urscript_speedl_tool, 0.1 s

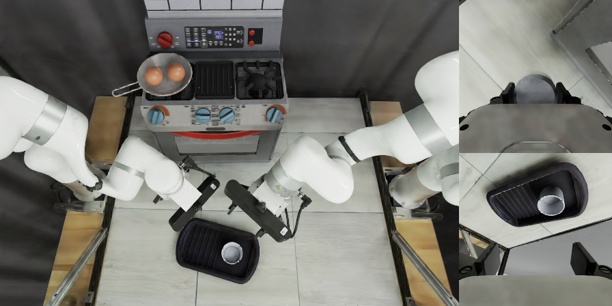R 43 792 166, -46 81 -37, 74 13 -66, 85. L -165 889 309, -8 96 26, 66 -14 74, 61. Camera 984, 1 90 43, 100 -1 0

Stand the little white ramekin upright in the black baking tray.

speedl(in_tool([-0.016, -0.027, -0.099, 0.11, -0.55, 0.00]), a=5) # right
rq_move(9) # right
speedl(in_tool([-0.115, 0.101, -0.188, -1.27, -0.08, -0.04]), a=5) # left
rq_move(99) # left
